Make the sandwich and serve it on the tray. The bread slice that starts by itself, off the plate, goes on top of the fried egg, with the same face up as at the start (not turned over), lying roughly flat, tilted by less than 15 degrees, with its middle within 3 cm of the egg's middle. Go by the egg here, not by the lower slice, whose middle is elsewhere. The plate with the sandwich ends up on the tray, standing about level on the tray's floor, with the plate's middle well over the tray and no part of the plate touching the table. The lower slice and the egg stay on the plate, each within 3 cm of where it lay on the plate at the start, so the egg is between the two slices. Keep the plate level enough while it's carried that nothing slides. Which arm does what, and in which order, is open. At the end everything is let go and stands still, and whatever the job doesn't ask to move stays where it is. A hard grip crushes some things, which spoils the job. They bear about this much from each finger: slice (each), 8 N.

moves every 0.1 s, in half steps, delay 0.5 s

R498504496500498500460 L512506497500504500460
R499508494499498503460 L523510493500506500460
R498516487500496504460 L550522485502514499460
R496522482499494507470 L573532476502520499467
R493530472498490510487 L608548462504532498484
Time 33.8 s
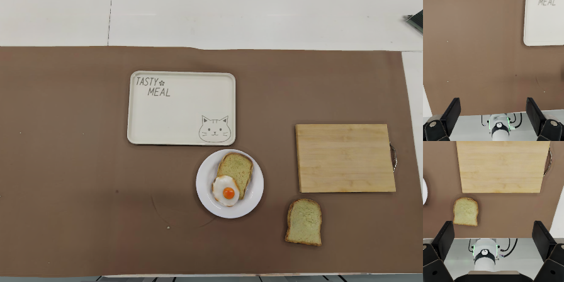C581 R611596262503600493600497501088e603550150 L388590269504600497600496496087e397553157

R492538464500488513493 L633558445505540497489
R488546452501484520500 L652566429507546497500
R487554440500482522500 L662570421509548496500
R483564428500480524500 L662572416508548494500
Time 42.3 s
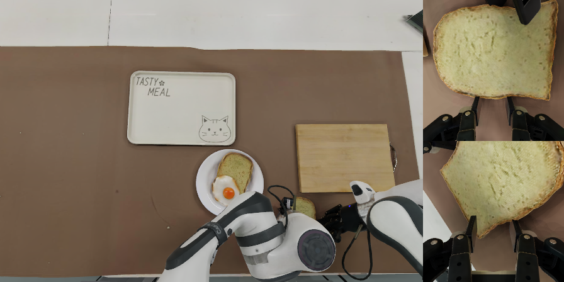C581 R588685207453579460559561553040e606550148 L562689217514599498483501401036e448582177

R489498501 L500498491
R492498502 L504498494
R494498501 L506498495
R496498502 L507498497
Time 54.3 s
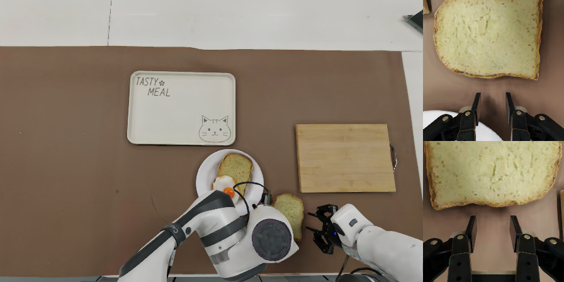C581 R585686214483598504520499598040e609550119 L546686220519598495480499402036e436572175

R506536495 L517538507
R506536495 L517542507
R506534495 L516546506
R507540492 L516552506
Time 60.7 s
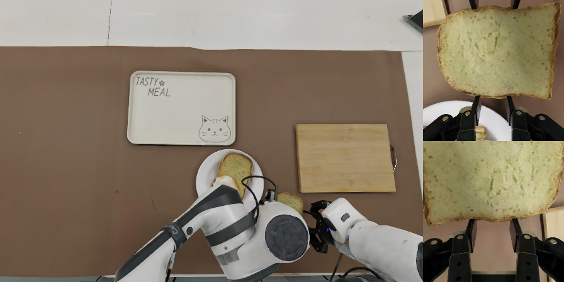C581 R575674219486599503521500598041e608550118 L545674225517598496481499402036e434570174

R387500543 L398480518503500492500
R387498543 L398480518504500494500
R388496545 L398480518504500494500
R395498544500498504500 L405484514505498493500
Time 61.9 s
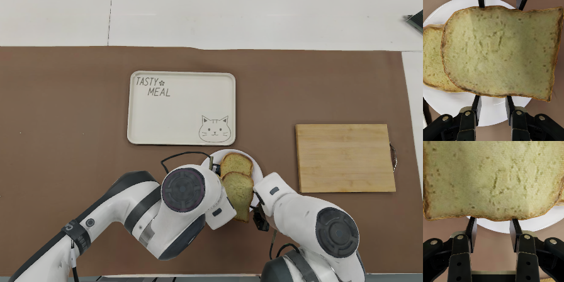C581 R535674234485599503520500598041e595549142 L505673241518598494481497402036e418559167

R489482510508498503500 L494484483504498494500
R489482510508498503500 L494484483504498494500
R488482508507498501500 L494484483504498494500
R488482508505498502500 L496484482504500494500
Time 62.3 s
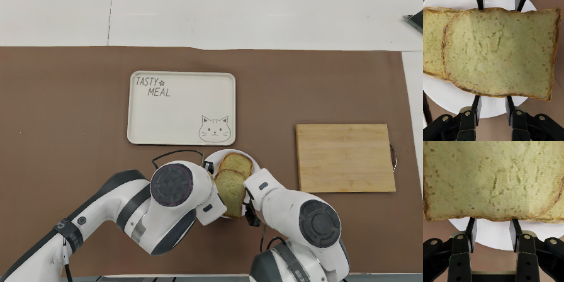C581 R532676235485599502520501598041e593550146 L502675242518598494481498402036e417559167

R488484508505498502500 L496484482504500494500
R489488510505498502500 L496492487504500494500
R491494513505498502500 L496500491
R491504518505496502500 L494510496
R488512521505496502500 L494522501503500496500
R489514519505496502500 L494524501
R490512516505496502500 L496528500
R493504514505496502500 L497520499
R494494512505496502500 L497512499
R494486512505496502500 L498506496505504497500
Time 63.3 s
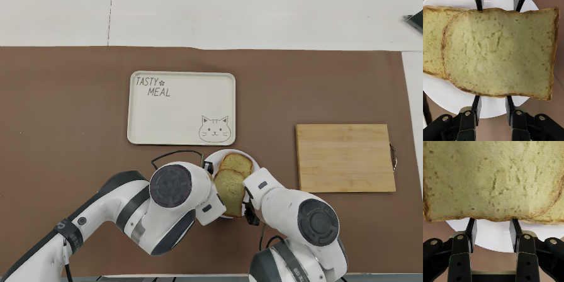C581 R531677236485599503520500598041e592550148 L502676243518598495481498402036e417559168

R494484510507494501500 L498502496505504497500
R494484510507494501500 L498502496505502497500
R494484510507494501500 L498502496
R494484510505496502500 L498502496
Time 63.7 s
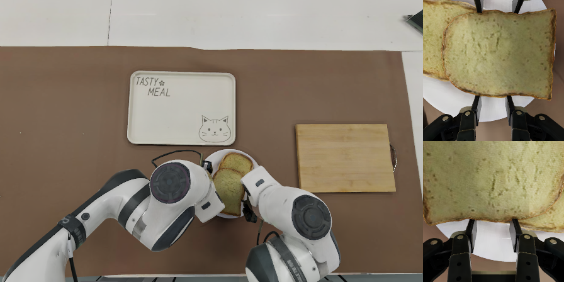C581 R531681236485599502520501598041e591551151 L501679243518598494482497402036e417560169

R494484510505496502500 L498502496
R505484506505496502500 L488500499504502498514
R514482502 L479498501504502498514
R531482496503498501500 L463494507502500499514
R549480492500500500500 L449492509498500501500
R566458489 L447490510489490496500
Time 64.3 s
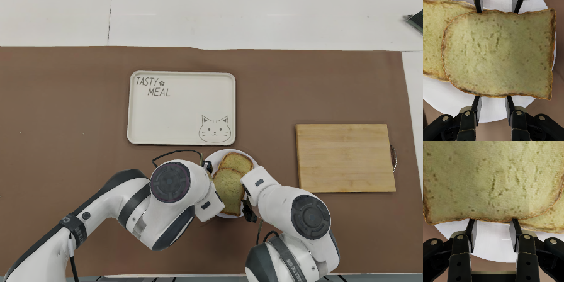C581 R531681236485599503520501598041e591551151 L501679243518598494481497402036e417560169

R581438484 L450488506479480492500
R598404478 L455486504467466487500
R609376472 L460486504456458483500
R617360466 L466488507451450481500
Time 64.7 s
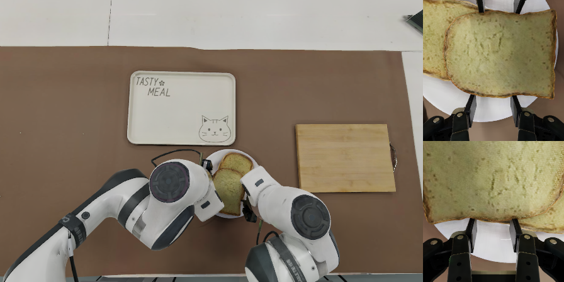C581 R531681236485599503520501598041e592551150 L500679244519598494482498402050e417560170

R619356461505496502500 L469492510448446479500
R614366461505496502500 L475494512445442478500
R610380461504496500500 L477494513445442478500
R592412465504494498500 L477492513445440478500
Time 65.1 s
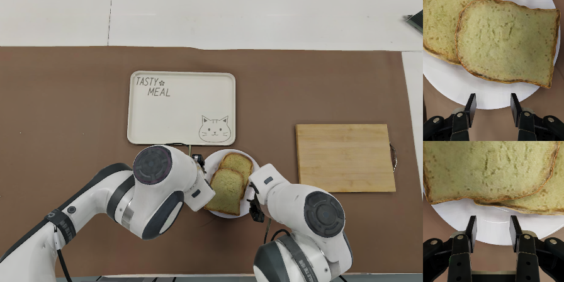C581 R538674237486599501522502598041e595550144 L495677246525596485496486401050e415560172

R575436471504494498500 L478488515445440478500
R556464478504494498500 L480488514444440476500
R544480481504494498500 L479488512444440476500
R539488484504494498500 L481488511444440476500
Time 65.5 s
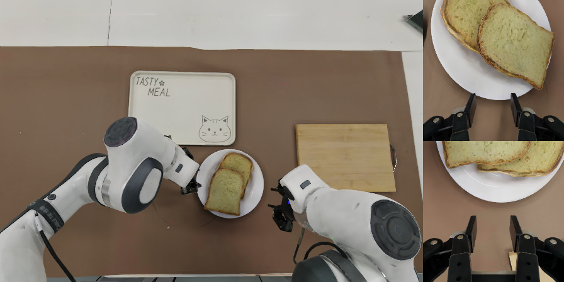C581 R550654235485599501523502597041e602548131 L492676249541586470520460411050e411563176

R539490484502494499500 L483490510445442478500
R539490484502494499500 L484492508445442478500
R537490485502494499500 L484496503448444479500
R532490484 L484508499458454482500
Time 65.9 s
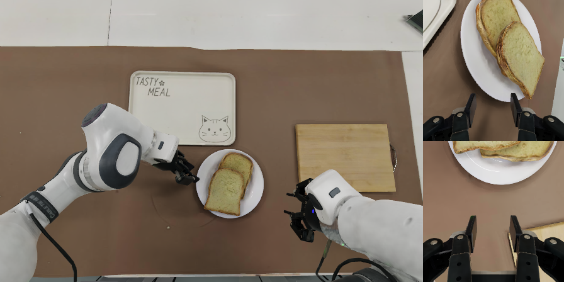C581 R555647233485599502523502597041e605549124 L490676252560571464538435434050e407566182

R522490485 L485518496469466486500
R512492488 L489522492480478492500
R503496492 L495524489488486494500
L495516489494490496500
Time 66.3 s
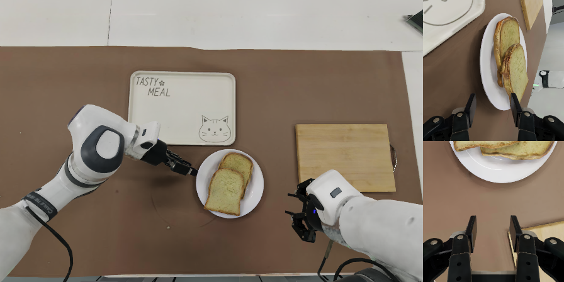C581 R557648233485599501521502598041e606549123 L489675256577554467545417467050e404569186

R497502504 L492508493497492499500
R496504506 L491500495500492500500
R496504506 L491496495500492500500
R496504506 L491496495500492500500
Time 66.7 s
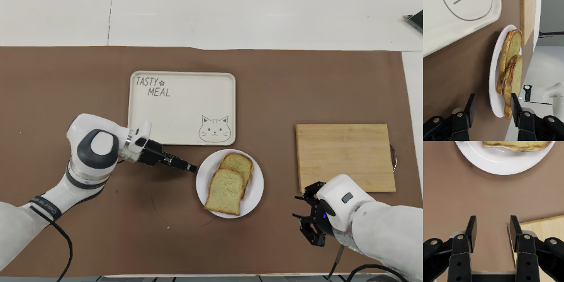C581 R560646231485599502520501598041e607549119 L489679256583546470543411483050e402571189

R496504506 L491494495500492500500
R496504506 L489496492
R496504506 L490496489
R496504506 L490492489
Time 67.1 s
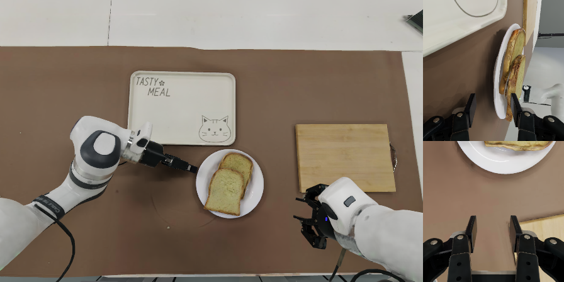C581 R560646230485599503520501598041e607550118 L489680255584546470543411485050e402572190

R496502506 L492490493
R496500506 L496490495
R496498506 L498494496
R496496506
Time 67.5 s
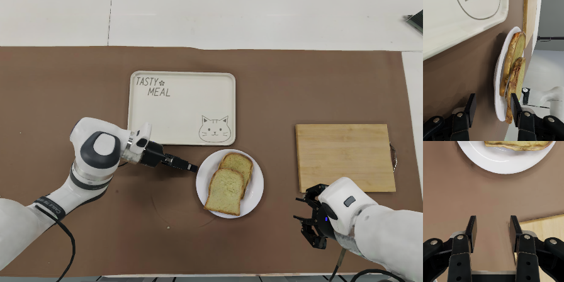C581 R560646230485599502520501598041e607550118 L489681256585545472543411487050e401571190

R496496506
R496496506 L503504501
R497498504 L502502504
L502502504
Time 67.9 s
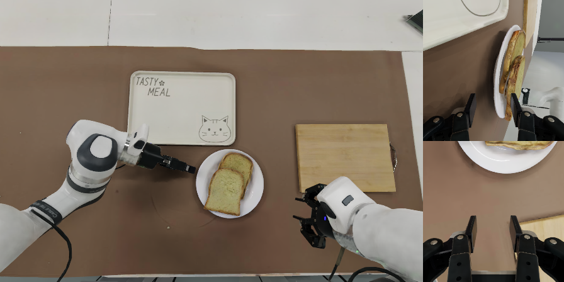C581 R560647230485599502520501598041e607550119 L488679255585546473544411487050e401570188

L502502504
L502502504
L502502504
L502502504
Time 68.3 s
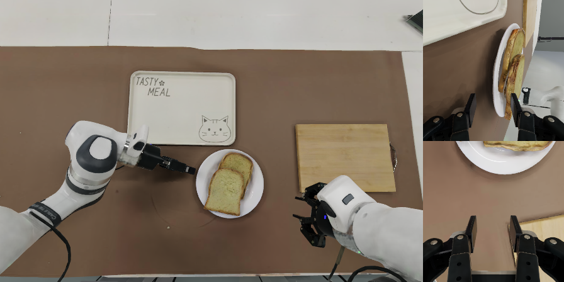C581 R560646231485599502520501598041e607550119 L488679254585546473544411486050e401570188

L502502504
L502502504
L502502504
L502502504
L512504501
L521506499
L539508494
L553512490
L558512488
L556510487
L547508491
L539504493
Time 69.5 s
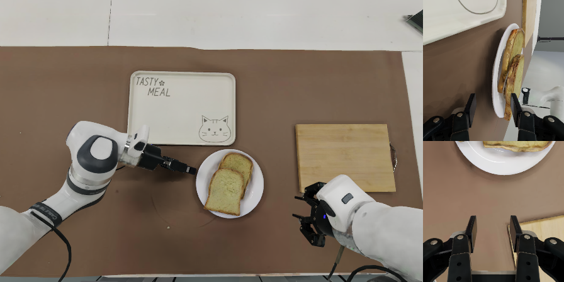C581 R560646231485599502520501598041e607549120 L489679254585545473543411487050e402570188

L526504499
L516504501
L509504505
L507504505
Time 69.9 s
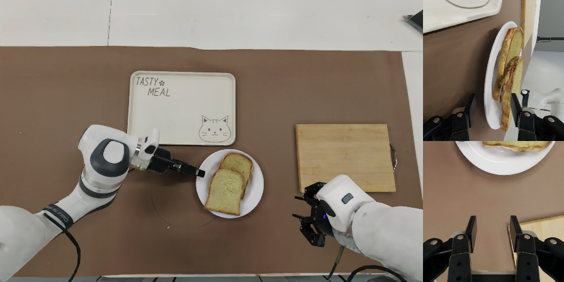C581 R560646231485599502520501598041e607549120 L497681251585545473543411486050e404570188

L506504504
L506504504
L506504504
L506502504
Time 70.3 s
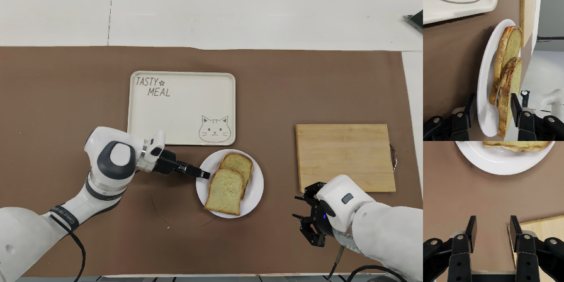C581 R560646231485599502520501598041e607549120 L499680251585545473543411486050e405571189

L504502503
hold
hold
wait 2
L499498498500500500460
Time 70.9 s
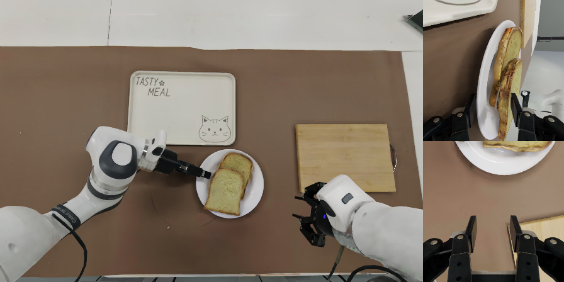C581 R560646231485599502520501598041e607549120 L500681251585545473543411486050e405571189

L499498498500502500460
L499498498500502500460
L501498497500502500468
L503496496500502500485
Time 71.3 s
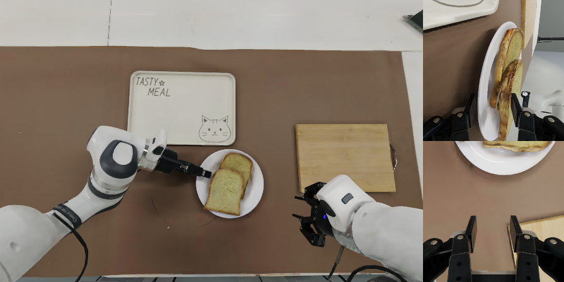C581 R560646231485599502520501598041e607549120 L500681251585546473543411486050e405571189

L502496495500502500491
L502500495500502500492
L501502493500502500492
L501502493500502500492
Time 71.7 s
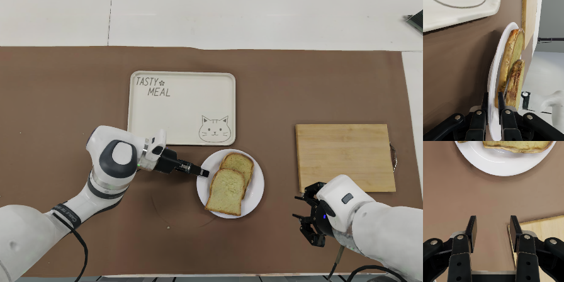C581 R560646231485599502520501598041e607549120 L500681252585546473544411487009e405571189

L501502493
L499502494
L499502494
L499502494
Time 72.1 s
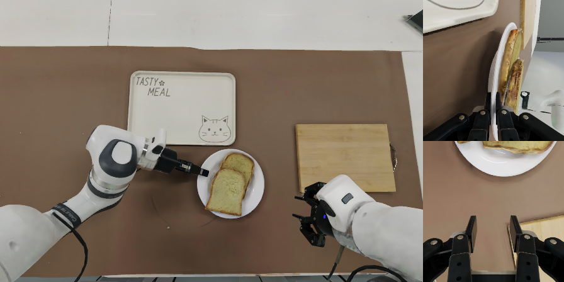C581 R560646231485599502520501598041e607549120 L500681252585545472543411486008e405571189

L499502494
L499502494
L499502494
L500502496
L500500496498500496493
L500498496497500495493
L500492496494500483493
L499486498492500473493
L499468503491498467493
L499450512492496464493
L501442520494494469494
L501436526497492475494
L499444531498492481494
L499454531499492485494
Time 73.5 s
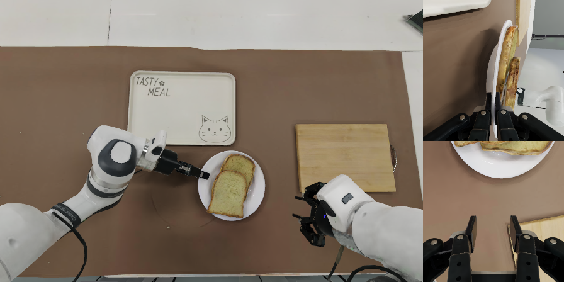C581 R560646231485599502520501598040e607549120 L501679249587538469536407489006e404572190

L499460531501492488494
L499464531501492488494
L499464531501492488494
L499464531501492488494
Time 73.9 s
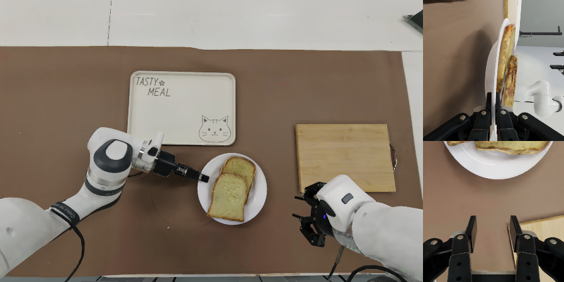C581 R560646231485599502520501598040e607549120 L501676247590529467528404492006e402574192

L497470526502492490494
L495480518501496493494
L496490506
L500498500
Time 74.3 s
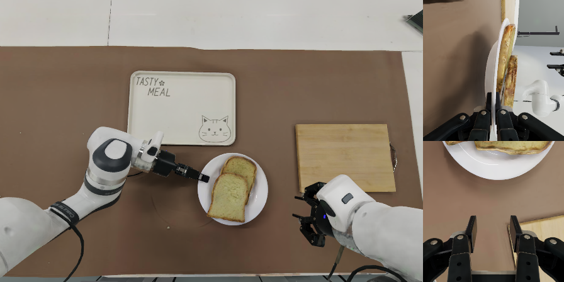C581 R560646231485599502520501598040e607549120 L501675248590528467527404493006e402574192

L504502498
L504502498
L504504498
L502504499
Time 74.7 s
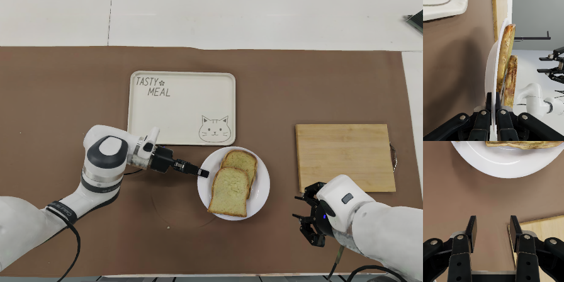C581 R560646231485599502520501598040e607549120 L500671251592524470523403493006e401574192

L500504500
L496504506501496502494
L490504511501494502494
L474502530501488502494
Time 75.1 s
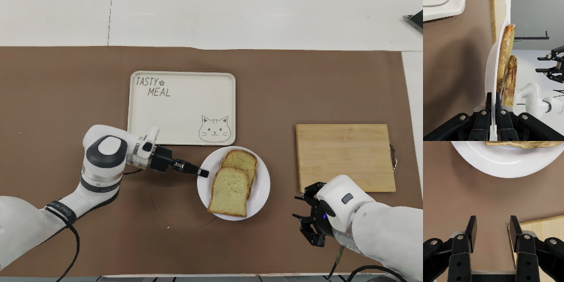C581 R560646231485599502520501598040e607549120 L501671251592523470522403493006e400574192

L458502547501482502494
L435500573502472504494
L420498592502466504494
L402494611500458504494
L391490621500454504494
L386488628501452506494
L387484630501450506494
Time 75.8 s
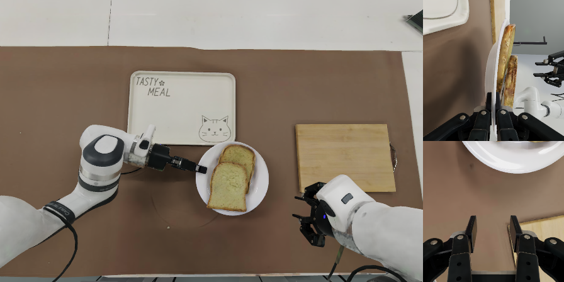C581 R560646231485599502520501598040e607549120 L497671257595522477522403495006e399574192

L391484625501454506494
L397484618501456506494
L411494602501462506494
L423504590498464505494
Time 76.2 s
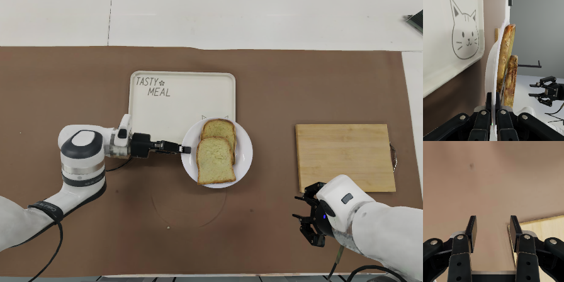C581 R560646231485599502520501598040e607549120 L482671275598522499522402501006e394574192

L444524569496476511494
L461544552494486516494
L476550538492494521494
L486552527489498528494
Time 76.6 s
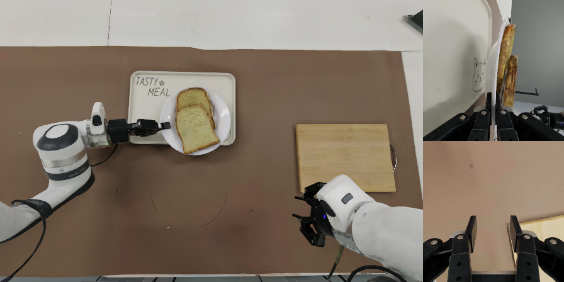C581 R560646231485599502520501598040e607549120 L466669294595523522522403505006e391574192

L495542518489502528494
L497528512490502525494
L497516508493502517494
L494510505494500512494
